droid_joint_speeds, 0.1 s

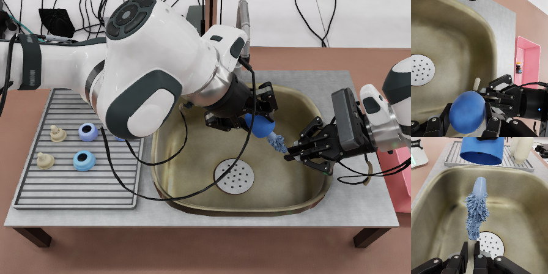R joints 19 -8 10 -147 84 137 -132, 396 -175 223, 7 79 -61, 99 0 11, 12. L joints -16 15 -43 -111 -3 155 -59, 402 -91 335, 18 -56 -81, 6 -82 57, 48. Camera -1 7 873, 56 1 -83, 2 -100 0

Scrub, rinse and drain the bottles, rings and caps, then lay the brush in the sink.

[-0.01, 0.01, -0.01, -0.02, 0.02, -0.01, -0.05, 1.00, -0.03, 0.01, 0.03, 0.01, 0.06, -0.03, -0.03, 0.91]
